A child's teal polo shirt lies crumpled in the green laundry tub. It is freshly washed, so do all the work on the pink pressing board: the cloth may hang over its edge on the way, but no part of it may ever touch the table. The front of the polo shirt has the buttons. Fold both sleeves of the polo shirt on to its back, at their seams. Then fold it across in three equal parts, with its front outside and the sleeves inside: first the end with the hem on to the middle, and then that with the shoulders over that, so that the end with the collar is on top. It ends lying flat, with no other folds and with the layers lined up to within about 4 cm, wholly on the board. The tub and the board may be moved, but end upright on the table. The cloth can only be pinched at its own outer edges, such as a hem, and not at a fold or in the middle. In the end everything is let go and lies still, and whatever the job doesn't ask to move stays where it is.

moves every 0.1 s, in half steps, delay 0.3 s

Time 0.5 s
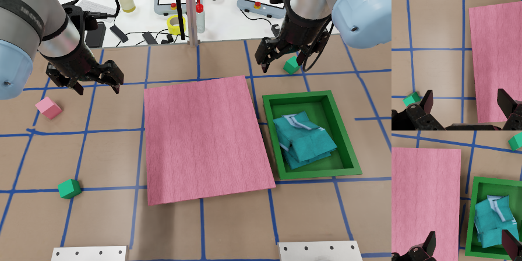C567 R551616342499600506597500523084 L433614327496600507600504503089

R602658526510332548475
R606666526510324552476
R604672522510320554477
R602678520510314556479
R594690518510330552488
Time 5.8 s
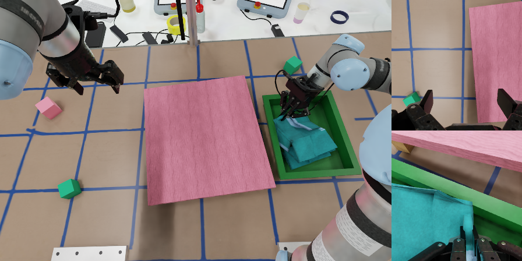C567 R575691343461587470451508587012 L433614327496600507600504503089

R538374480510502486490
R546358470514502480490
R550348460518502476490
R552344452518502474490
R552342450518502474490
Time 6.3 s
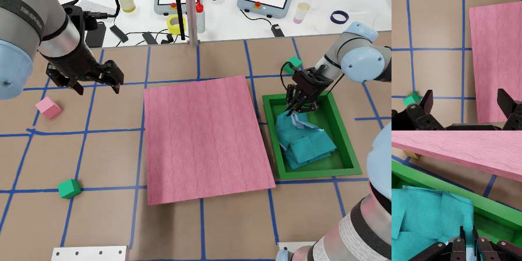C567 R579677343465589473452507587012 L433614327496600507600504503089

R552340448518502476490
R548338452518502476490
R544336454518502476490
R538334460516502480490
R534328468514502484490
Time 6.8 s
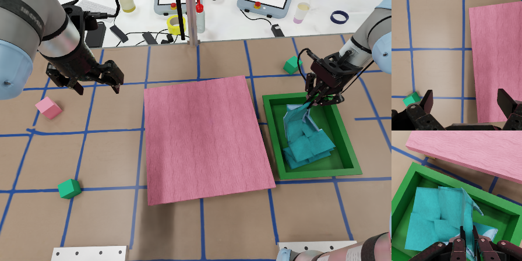C567 R586656337475595481453505588012 L433614327496600507600504503089

R526326474510502486490
R522324480508502488490
R516324484508500490490
R514324488508500490490
R512322490508500490490
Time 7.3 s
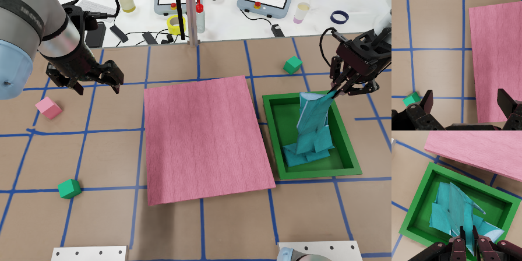C567 R591631332485598488454503589012 L433614327496600507600504503089

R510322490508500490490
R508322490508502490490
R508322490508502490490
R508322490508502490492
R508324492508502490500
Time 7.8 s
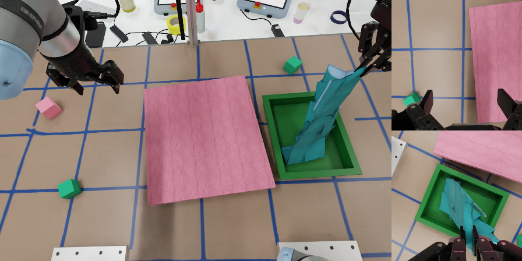C567 R594605330490599492454502589010 L433614327496600507600504503089

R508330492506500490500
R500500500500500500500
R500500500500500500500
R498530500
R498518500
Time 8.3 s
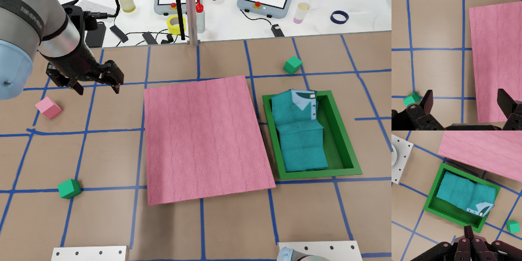C567 R595579329495600496455501589001 L433614327496600507600504503089

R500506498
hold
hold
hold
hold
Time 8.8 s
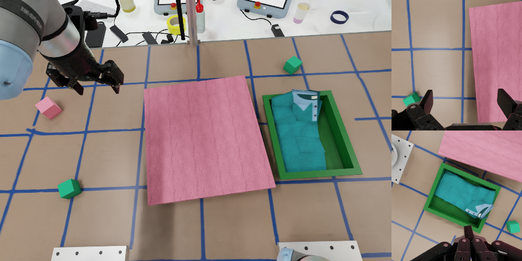C567 R595581329495600496454501589001 L433614327496600507600504503089

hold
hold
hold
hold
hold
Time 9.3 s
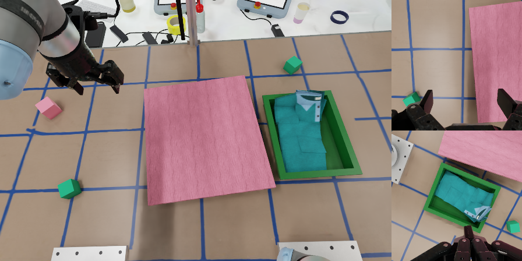C567 R595581329495600496455501589001 L433614327496600507600504503089

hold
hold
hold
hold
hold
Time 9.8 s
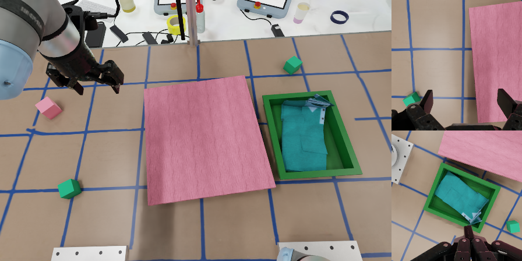C567 R595581329495600496455501589001 L433614327496600507600504503089

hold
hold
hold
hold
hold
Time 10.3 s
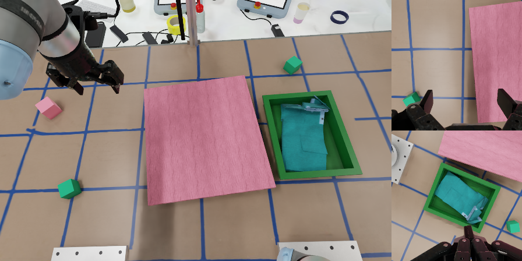C567 R595581329495600496455501589001 L433614327496600507600504503089

hold
hold
hold
hold
hold
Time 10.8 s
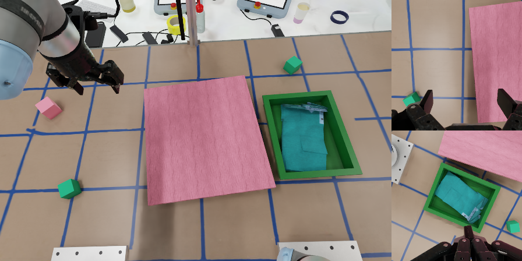C567 R595581329495600496455501589001 L433614327496600507600504503089

hold
R496516504502504498500
R494530508504508498500
R488568518510518494514
R484598524514526490506
R478636534518536488511
R474664540522544484511
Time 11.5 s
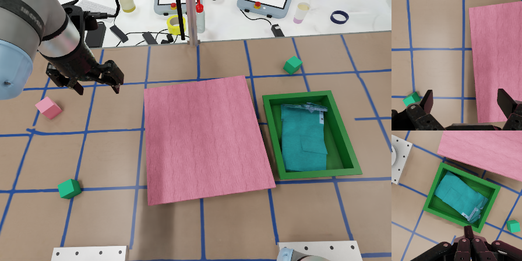C567 R595583330495600497457501590001 L433614327496600507600504503089

R470682544524548484505
R468694544526550482509
R468698546528552482512
R468700544528552482511
R468702544528554482512
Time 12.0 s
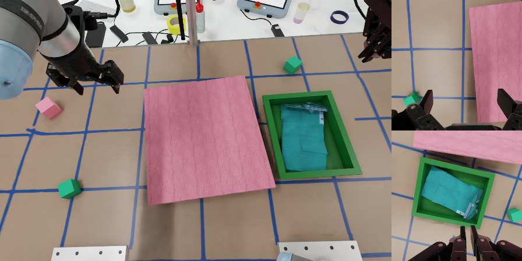C567 R592603335502600506473495596012 L433614327496600507600504503089

R470702544528554482511
R474706544528554482510
R478706544526552482509
R486702540524544484505
R492700538520538486500
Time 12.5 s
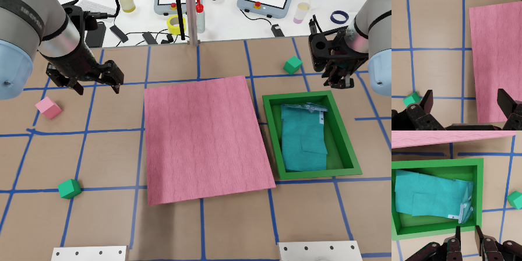C567 R587636343517597519502481598027 L433614327496600507600504503089

R500682532516530490500
R504664528512524492500
R506628520510518494500
R506600516506514496500
R504564508504508498500
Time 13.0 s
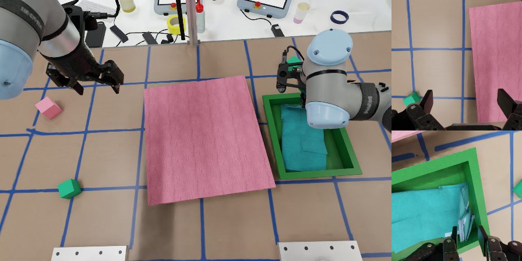C567 R586665350528593524520470593032 L433614327496600507600504503089

R502540504502506498500
R502522502
R500512500
R500506500
hold
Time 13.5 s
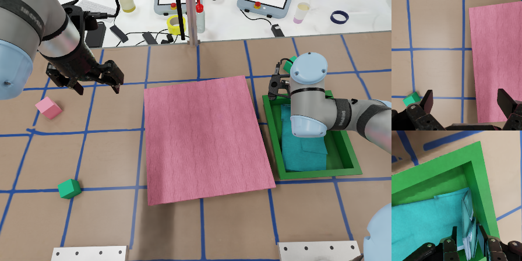C567 R586676352531592525524467591032 L433614327496600507600504503089

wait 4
R502506502
R506514504500500496500
R512532508498500492500
R520548512496502488500
R522558514496500490500
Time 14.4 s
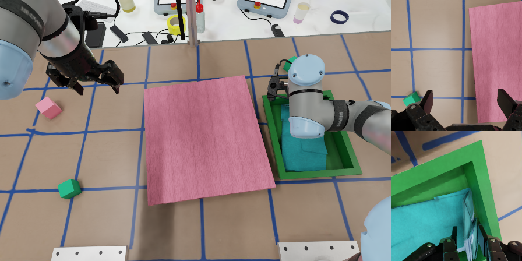C567 R586678352532592525525467591032 L433614327496600507600504503089

R524562518498500492500
R522554516
R518544514
R514528510
R510518506
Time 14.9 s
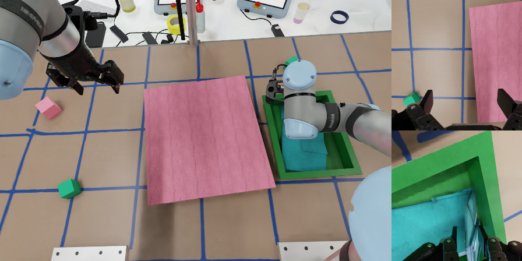C567 R589685353536590523524467591032 L433614327496600507600504503089

R506510504500500500468
R504504502500500500468
R502502502500500500468
hold
R502500502500500500482
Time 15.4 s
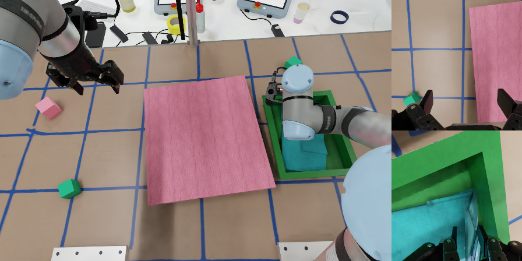C567 R590689355536590524523467591032 L433614327496600507600504503089

R502500502500500500489
R502498502500500500489
R500498502500500500489
hold
hold
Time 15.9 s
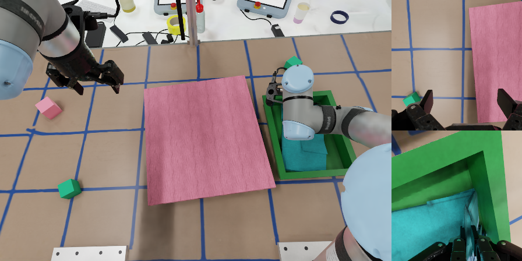C567 R591689355537590523523467591012 L433614327496600507600504503089

hold
hold
hold
hold
hold
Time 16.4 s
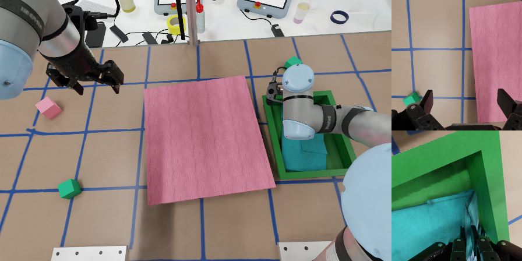C567 R591689355536590523523467591012 L433614327496600507600504503089

hold
R500494498
R500486498
R500470498498502502490
R500454500
R502430494498502504490
R504412486
R508392472496502510490
R512376460492502516490
R514366450490502520490
R514358442488502522490
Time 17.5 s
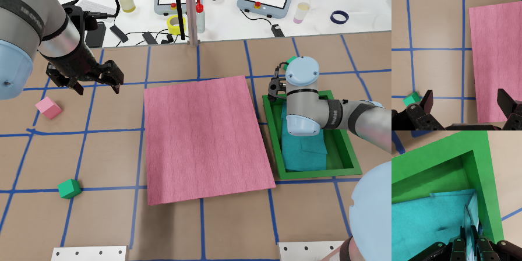C567 R591682354535591522524468592012 L433614327496600507600504503089

R514354438488502524490
R514352434486502524490
R514348436486502524490
R514346438486502522490
R512344444488502520490
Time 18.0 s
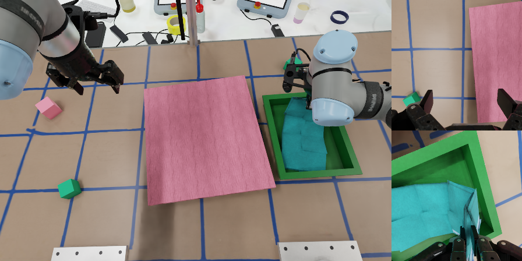C567 R592662347527595517528476593012 L433614327496600507600504503089

R510342450490502516490
R510340458494502514490
R508338464494502512490
R506338470496502510490
R506336476496502510490
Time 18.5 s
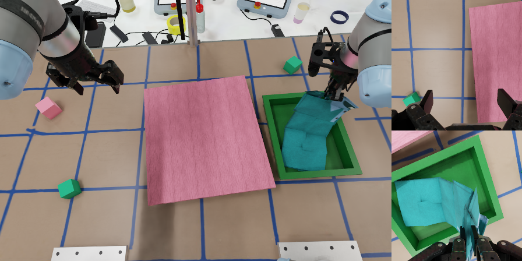C567 R594640338516598510531486594012 L433614327496600507600504503089

R504336478496502508490
R504336480496502508490
R504336482496502508490
R504336482496502508490
R504336482496500508490
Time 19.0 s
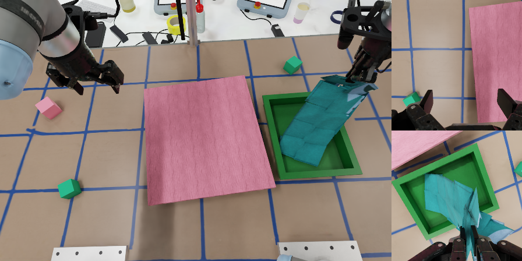C567 R595613334510599506533491594012 L433614327496600507600504503089

R504338484496500508490
R504338484494500508490
R504340484494500508490
R504342484494502508490
R504346484496502508490
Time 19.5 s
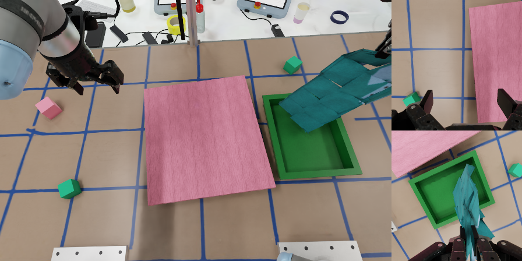C567 R596589331506600504534494594012 L433614327496600507600504503089

R504360484496502508490
R504370486496502508490
R504390488496500506490
R502406490
R502428492
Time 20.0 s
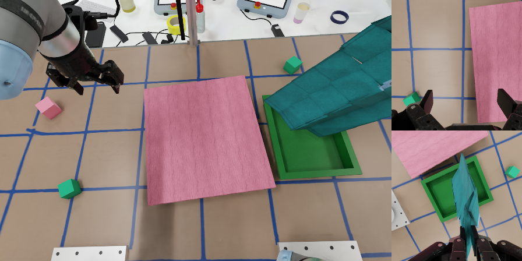C567 R596565329502600502535498594012 L433614327496600507600504503089

R502444494
R502464496
R502478498
R502490500
R502496502
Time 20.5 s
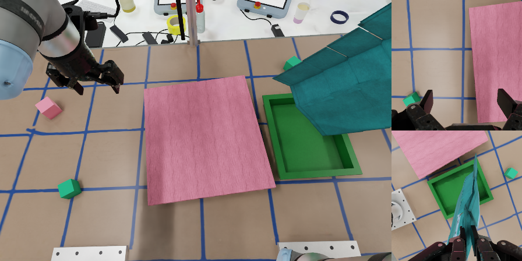C567 R596554328501600500534499594012 L433614327496600507600504503089

hold
hold
hold
hold
hold
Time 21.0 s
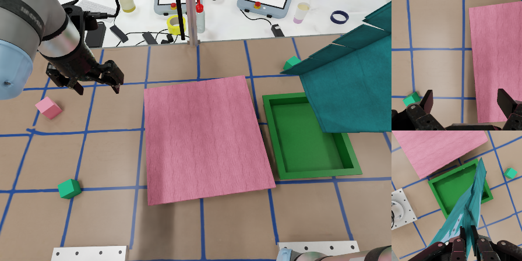C567 R596552327501600500534500594012 L433614327496600507600504503089

hold
hold
hold
hold
hold
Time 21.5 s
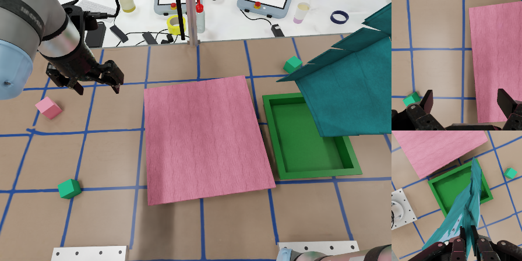C567 R597552328501600500534500594012 L433614327496600507600504503089

hold
hold
hold
hold
hold
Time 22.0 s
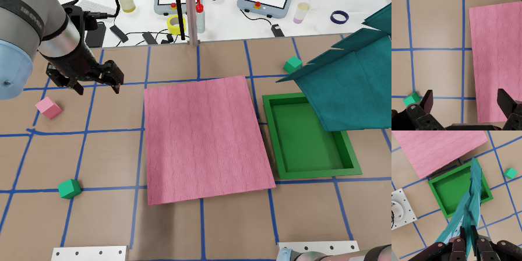C567 R597552328501600500534500594012 L433614327496600507600504503089

hold
hold
hold
hold
hold
